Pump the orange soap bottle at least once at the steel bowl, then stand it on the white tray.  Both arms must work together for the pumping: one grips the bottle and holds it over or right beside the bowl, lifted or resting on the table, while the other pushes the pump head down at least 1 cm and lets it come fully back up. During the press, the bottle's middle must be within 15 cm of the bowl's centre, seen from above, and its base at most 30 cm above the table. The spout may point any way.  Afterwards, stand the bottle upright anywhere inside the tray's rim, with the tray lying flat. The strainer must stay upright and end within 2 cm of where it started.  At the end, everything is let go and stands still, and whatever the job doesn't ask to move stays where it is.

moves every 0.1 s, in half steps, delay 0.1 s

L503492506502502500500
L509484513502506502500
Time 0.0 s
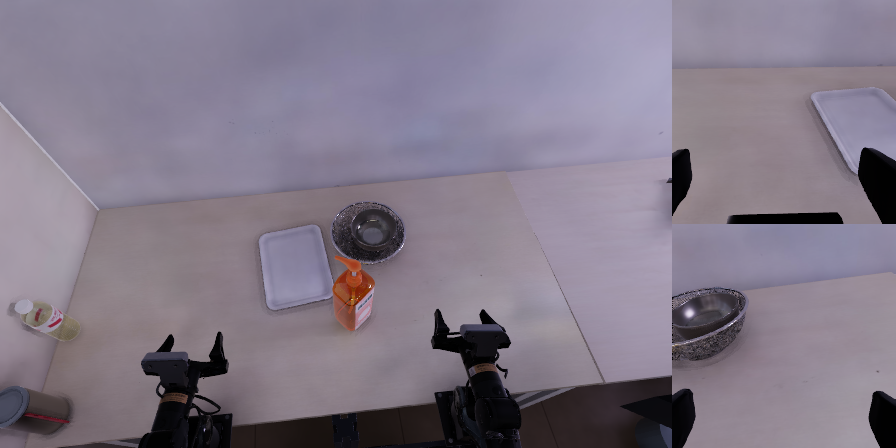C556 R561710330493529595599513503101 L414705319496530595600500505102

L523464532506514505500
L536446547510522505500
L559428565514530505500
L572422575516534505500
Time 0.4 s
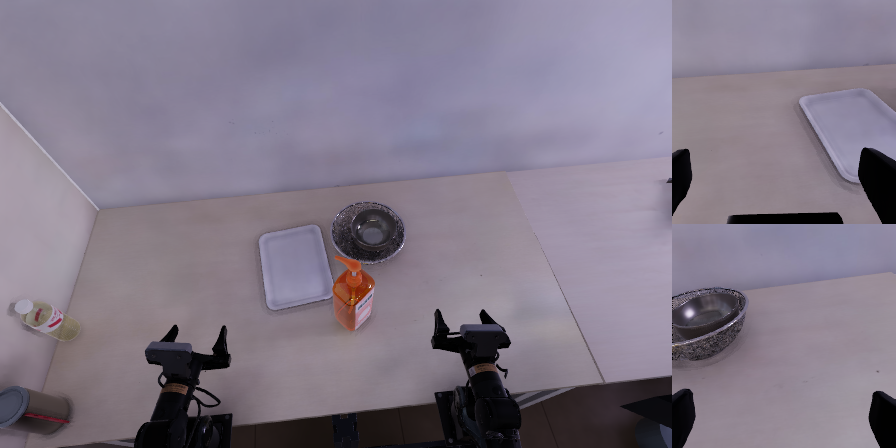C556 R561710330493529595599513503101 L419700325505529595600503494102

L590428576518538504500
L602436575518540502500
L612452568516542499500
L619462561514542499500
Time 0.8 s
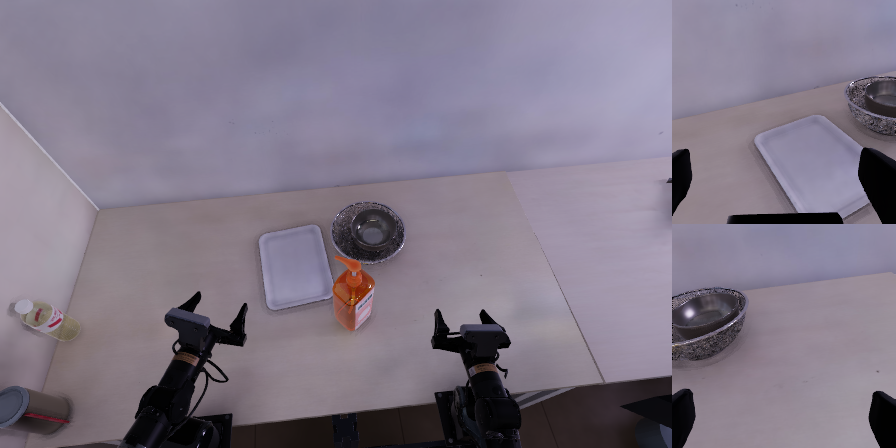C556 R561710330493529595599513503101 L432691335524524594596506474102

L628472547512546495500
L635480536513548493500
L639490522511548491500
L639498514509548491500
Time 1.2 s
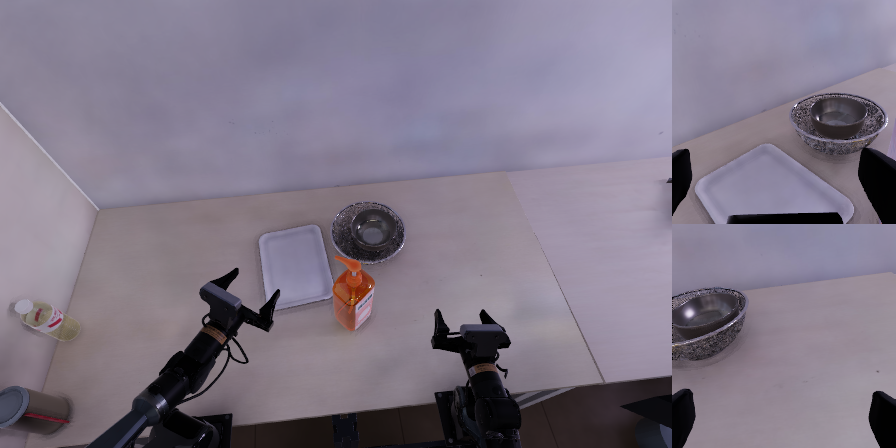C556 R561710330493529595599513503101 L453688343546519587587509452102

L638506502505546488500
L637514492503546486500
L624512483503542486500
L610512480501538486500
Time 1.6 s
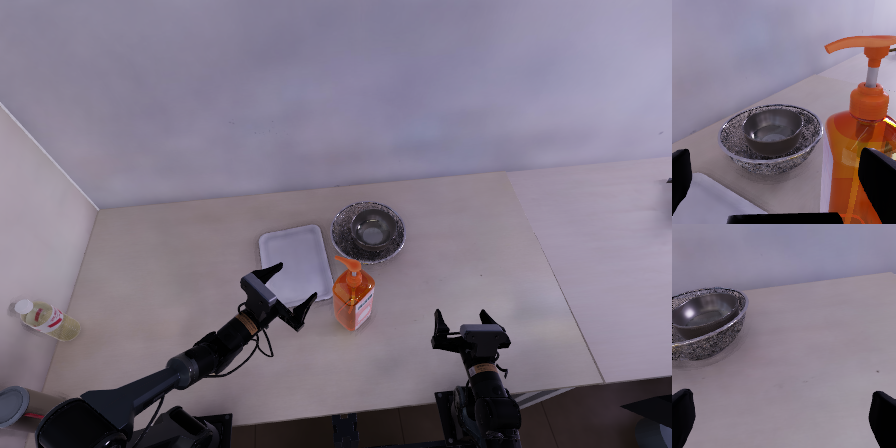C556 R561710330493529595599513503101 L477693344569516571571505430102

L580508481501528490500
L558504483501520492500
L533500489501512494500
L519496494499506494500
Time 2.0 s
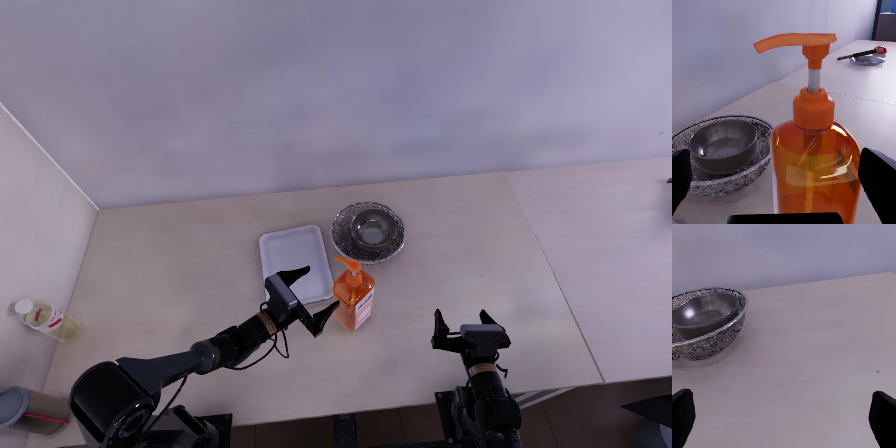C556 R561710330493529595599513503101 L487694342577514563563504422102

L512496497
L510496497
L508496499
L508494499
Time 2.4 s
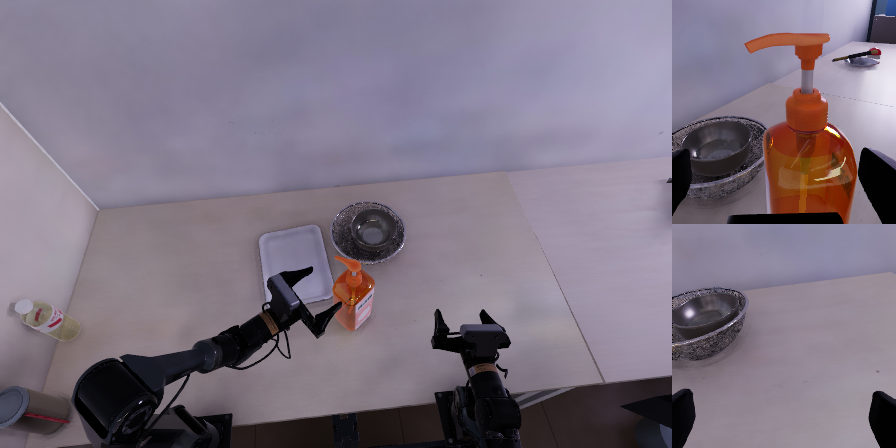C556 R561710330493529595599513503101 L488695341578513561562503421102

L506496499
L504498498
hold
hold
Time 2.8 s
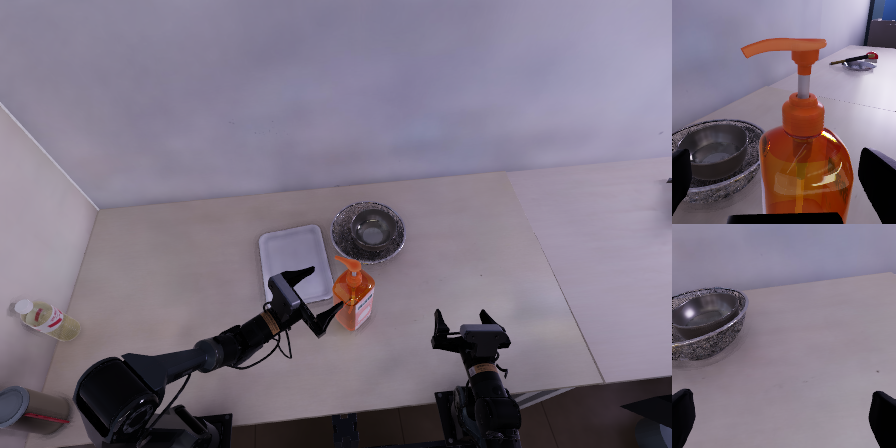C556 R561710330493529595599513503101 L489694341578512561561502421102

hold
L512500501502502500500
L526498502
L547498510502504502487
L555498515500504502487
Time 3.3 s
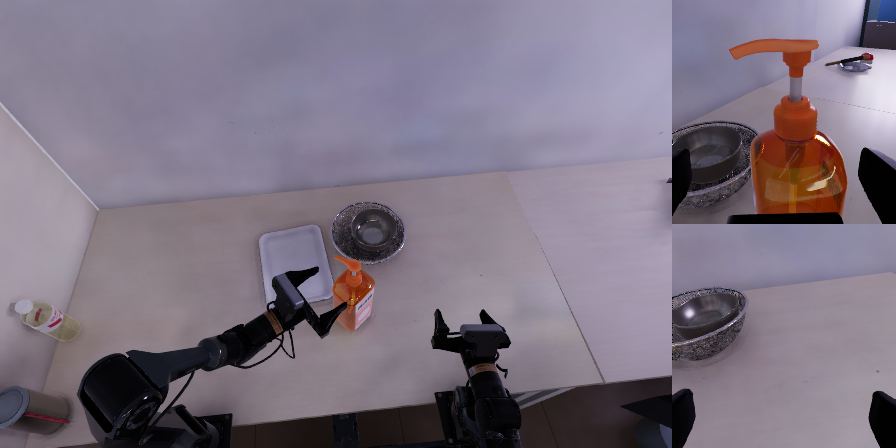C556 R561710330493529595599513503101 L492694341580511559560501420099

L549502516500504502493
L540506520500502504489
L532508521500500504490
L526506520500498504494
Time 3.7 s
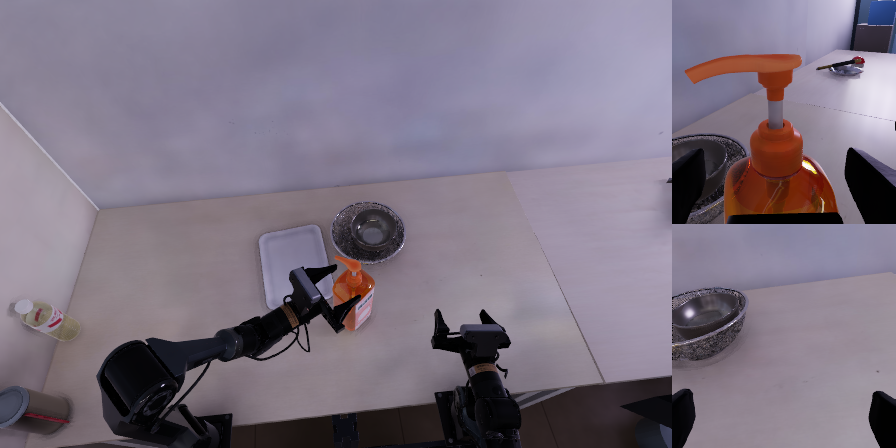C556 R561710330493529595599513503101 L501693343582511557557501418083

L521506518
L515506515
L511506513
L509506511
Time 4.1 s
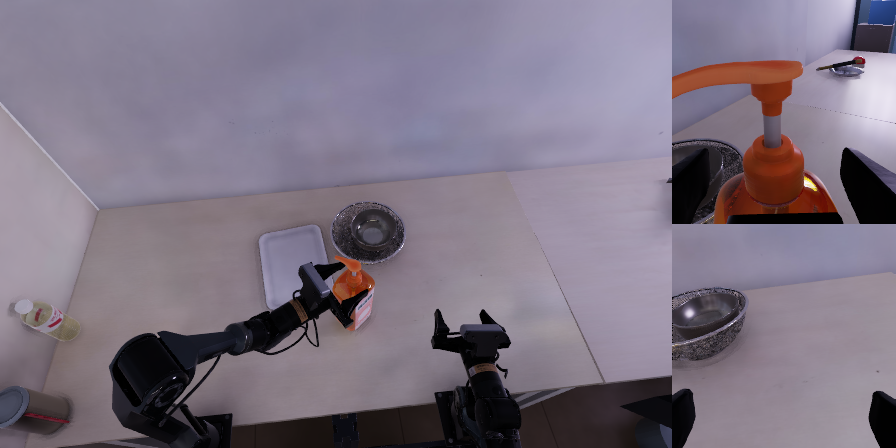C556 R561710330493529595599513503101 L505693346582511557557501418080

L511506511
L511506513
L507506511
L503506508
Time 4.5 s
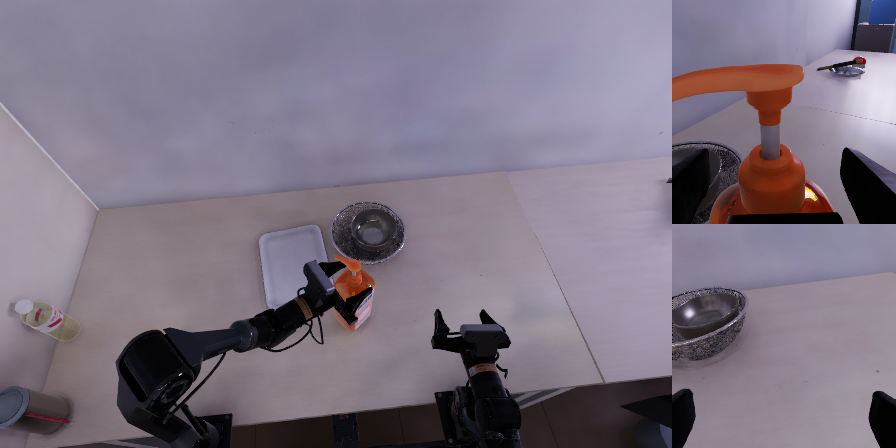C556 R561710330493529595599513503101 L507693347582511557557501418080

L500506504
L498506504
L496506504
L496506504
L498506504
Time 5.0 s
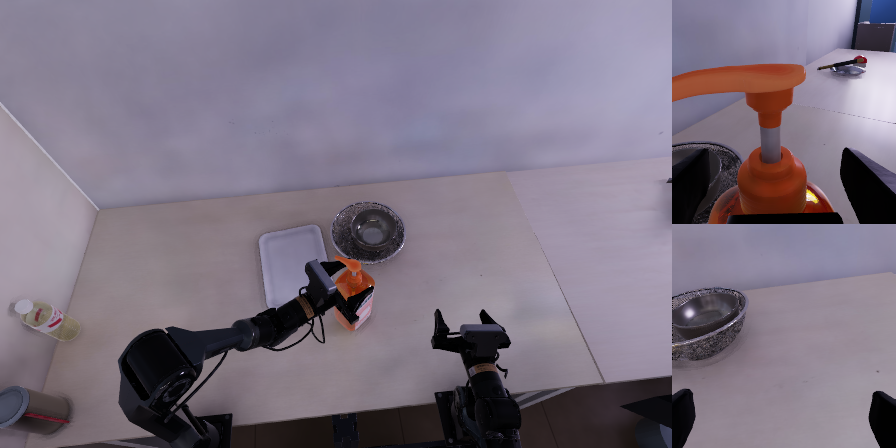C556 R561710330493529595599513503101 L508694347581512557557502418080

L498504502
hold
hold
hold
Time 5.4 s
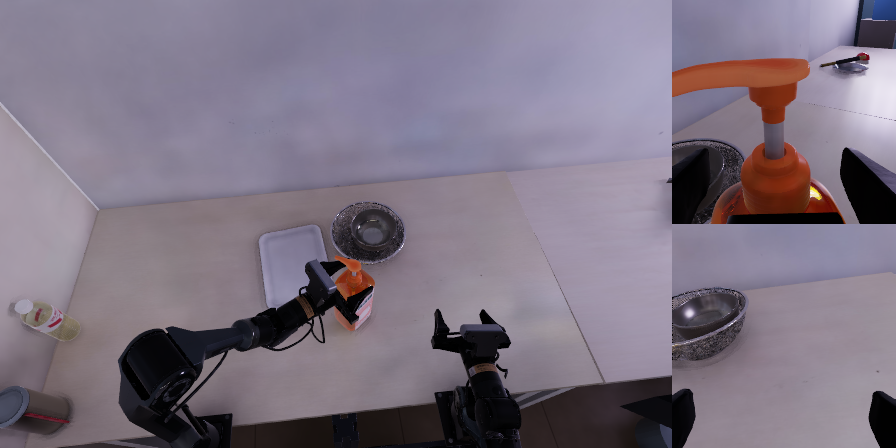C556 R561710330493529595599513503101 L507694348581512557558502418080

hold
L500500500500500500460
L500500500500500500460
L500500500500500500460
L500500500500500500460
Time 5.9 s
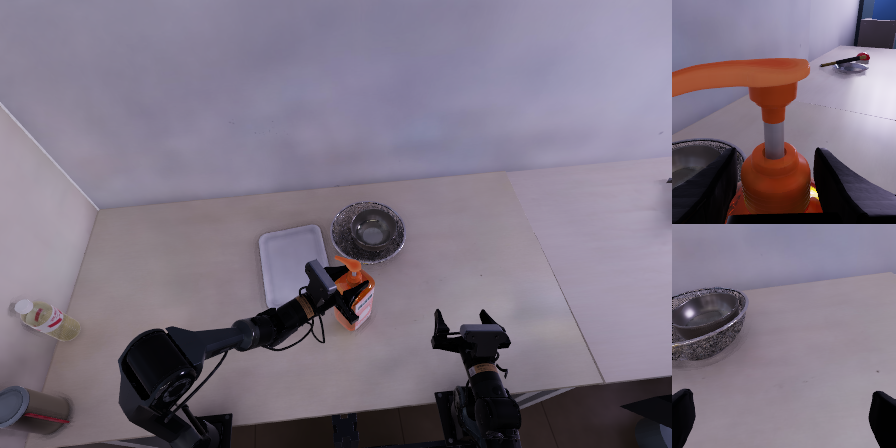C556 R561710330493529595599513503101 L507694348581512557558502418041

L500500500500500500465
L500500500500500500465
L500500500500500500466
hold
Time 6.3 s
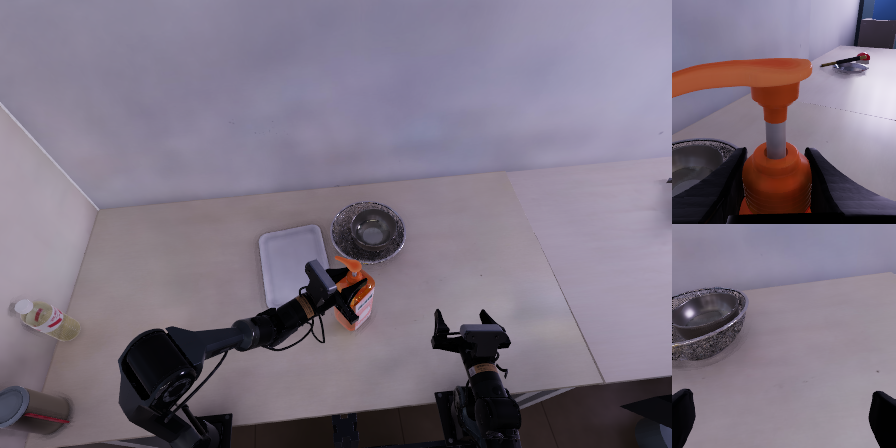C556 R561710330493529595599513503101 L507694348581512558558502418035

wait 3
R498488502 L500490500
R494476501498498500500 L500482500500502500490
R487444507498494498488 L500458500500504500490
R481416510496490498488 L500434500502506498490
R474390520496486496481 L500402502502508496490
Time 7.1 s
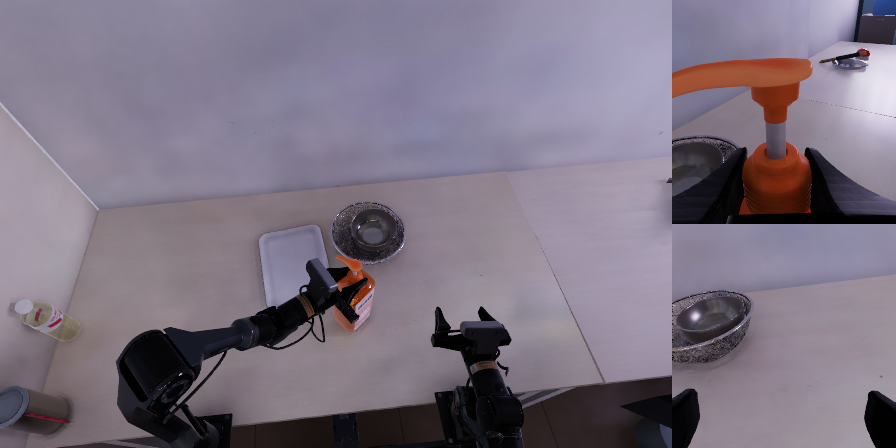C556 R559705330491530595599513505093 L507694348581516557557502418035

R468376525496482496487 L500368504507510491490
R461370533496478496481 L503334508512510483490
R470414523496484498487 L504350504514508479490
R470416525496484498493 L504346502514510479490
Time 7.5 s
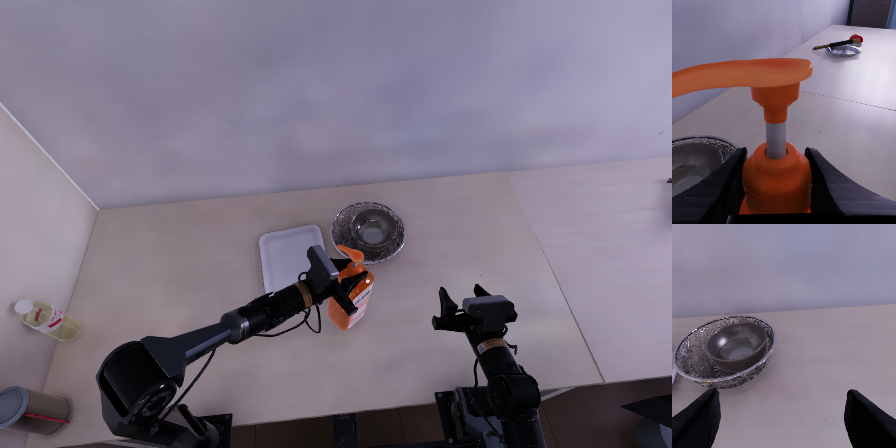C556 R554683335482531593598511515066 L508683349582521553554502416035

R465410535494480495487 L505346508512510481490
R456388546497476494487 L507336517512510483490
R456394546499476494480 L508348523514508481490
R458412543498478496486 L510370527512506483490
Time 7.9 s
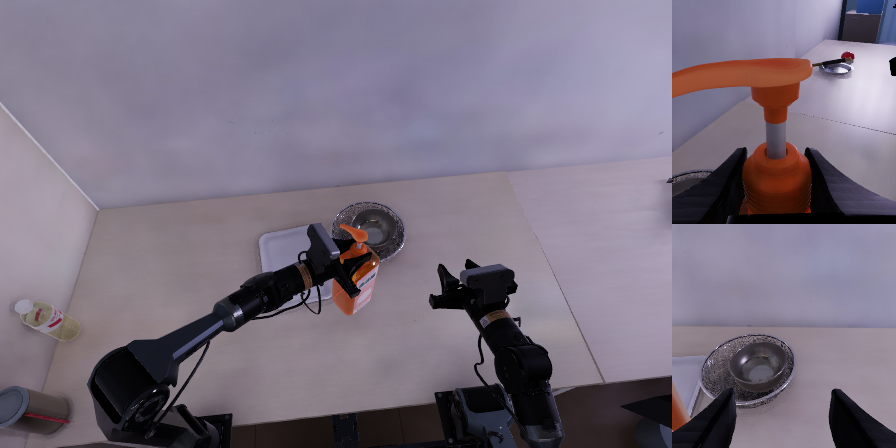C556 R549669340475533591597509523051 L510670353584518551551501414035

R462426541498478496493 L511394531509506485490
R473450530498484498500 L510424523505504488490
R471450532500484496487 L511440531505502488490
R467444535500482496487 L514444541507500489490
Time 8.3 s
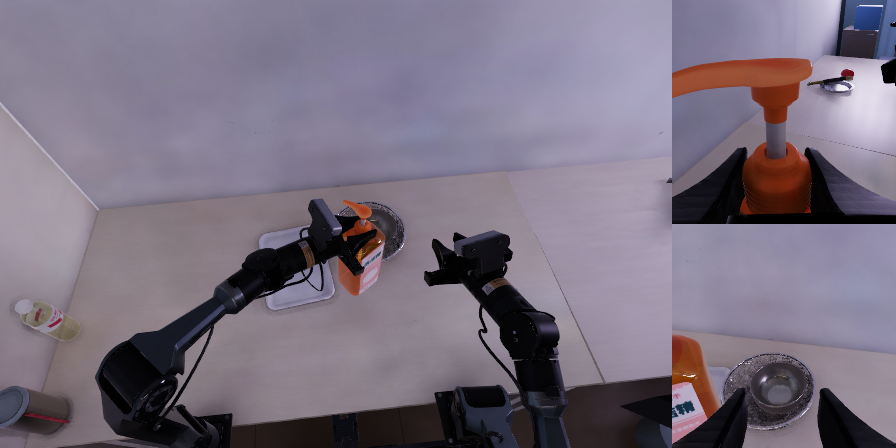C556 R543657347466534588594508533038 L512661359585515550550502414035

R464434543502480496493 L519442554507500489490
R469452531502484498500 L513440539507500489490
R465454533502482498485 L510440541507500489490
R462450539502480496485 L514440547507498489490
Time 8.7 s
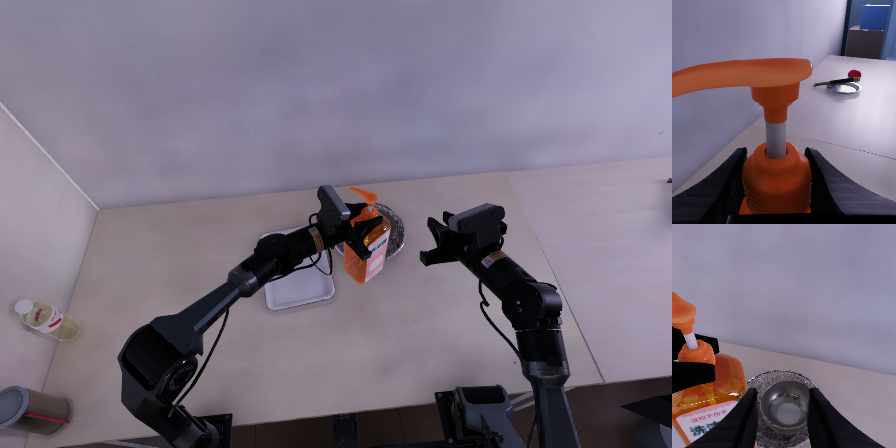C556 R539647353459533585591506542022 L516662369585515551552501414035

R458444545503478494492 L517440554507498489490
R465456533502482496500 L510440541507498491490
R467464529502484498493 L505442537507498491490
R469472527500484498493 L501440530509498491490
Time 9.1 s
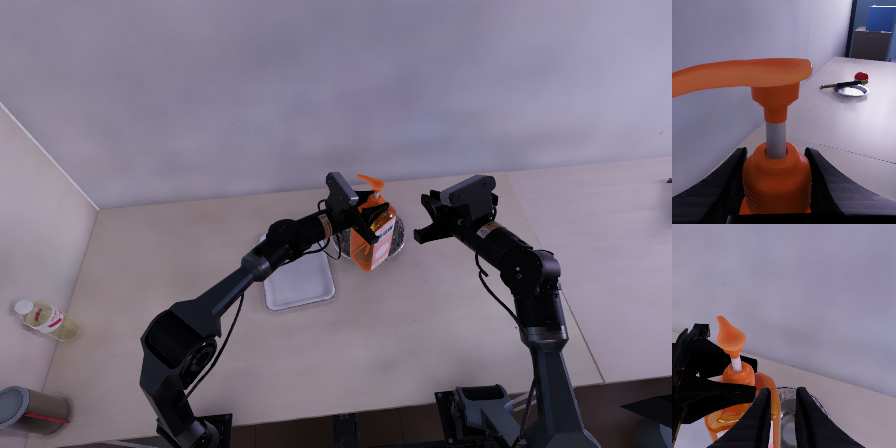C556 R533641361452534581587504550010 L520662377584515552552501415035

R470470523502484498500 L502438528509498489490
R474474520502486498500 L498438522509498489490
R477478514502488498500 L497436516507498491490
R481484512502490498500 L495436512507498491490
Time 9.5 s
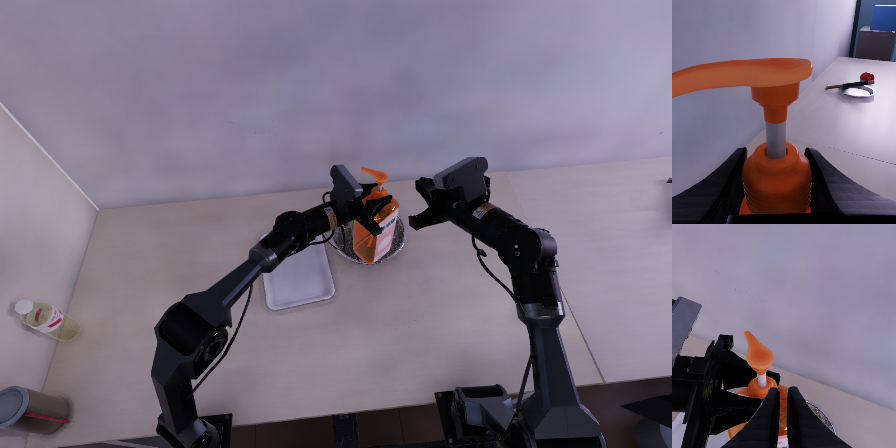C556 R530637365448533578584503555005 L522663382584515552553501415035

R483486511502492498495 L493434509507498491490
R483486509500492498495 L491434509509498489490
R483486509500492498500 L491436509509498489490
R485488509500492498500 L491436509509498489490
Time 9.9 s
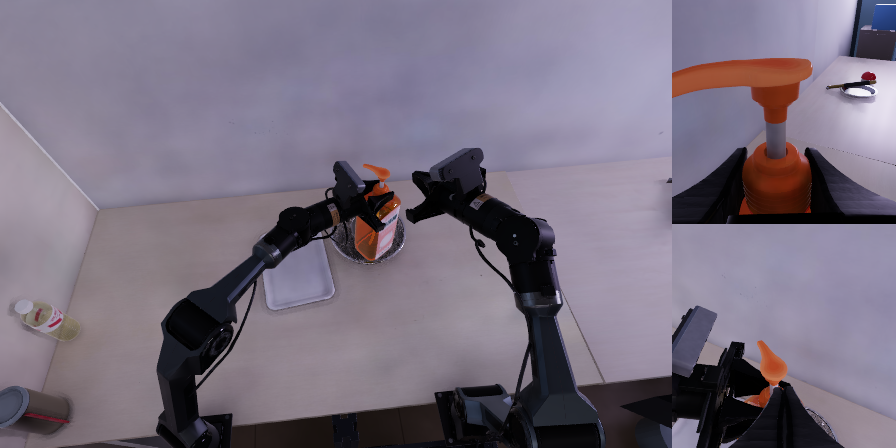C556 R528634367445533577582502558000 L523663385584515553553501415035

R487492507500494500500 L492434505509498489490
R490496503 L490432501507498489490
R492496499 L488432497507498491490
R494496497 L486432495509498491490
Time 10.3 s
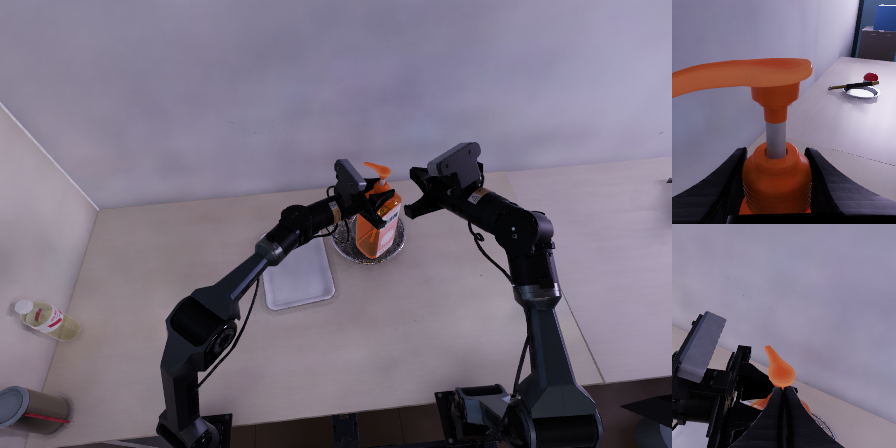C556 R527634368444533576581502558000 L523664386584515553553501415035

R494496497 L486432495509498491490
R496498500 L486432495509498489490
L486438495507498491490
L488450495507498493490
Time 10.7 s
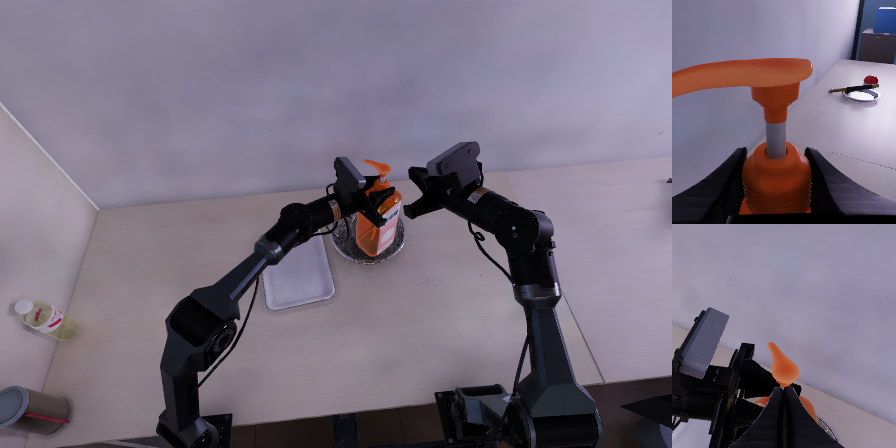C556 R527633368443533575580502560000 L523660386584513553554501416035

L492466495505500494490
L496488498
hold
L502506500
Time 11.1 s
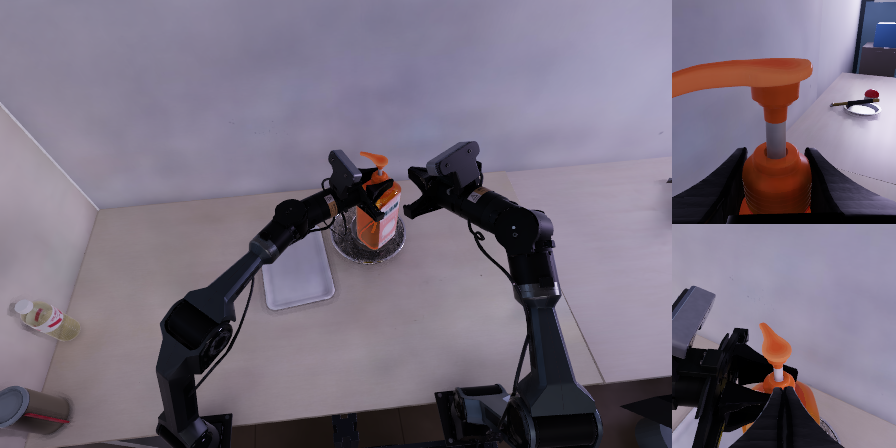C556 R527633368443533575580502560000 L522654386584509554554501416035

L502506498
L502508498
L502506498
L502506500
L502506500
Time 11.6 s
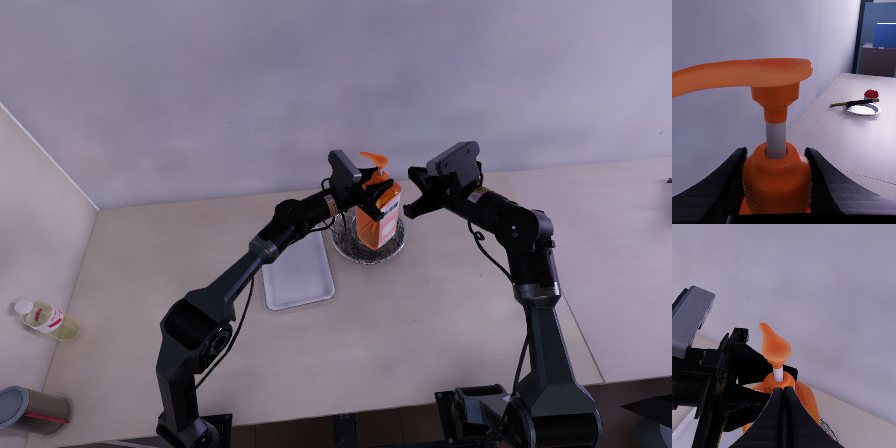C556 R527633368443533575580502560000 L522654386584509554554502416035

L502506500
L502506500
L502504500
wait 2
R491500509500496500500
R482500521500492500500
R464500543500484500500
R449502560500478500500
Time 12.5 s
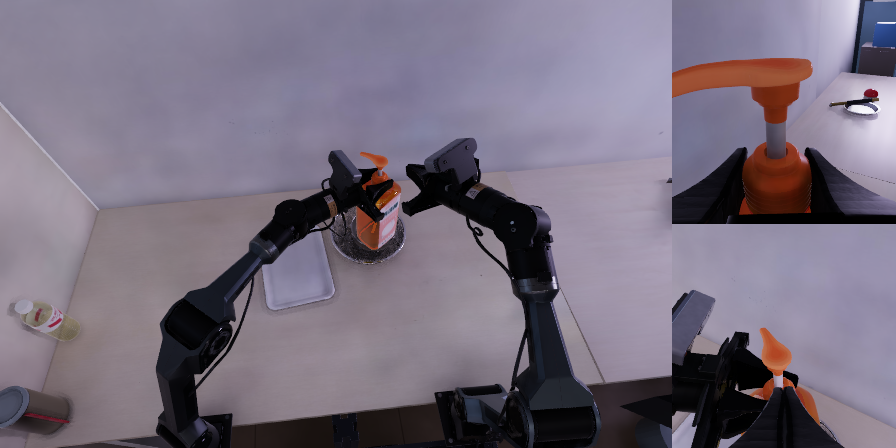C556 R524633371440533573578502563000 L522655386584509554554502416035

R440504567500476500500
R438506567500476500500
R449514552500482500500
R461518537500488500500
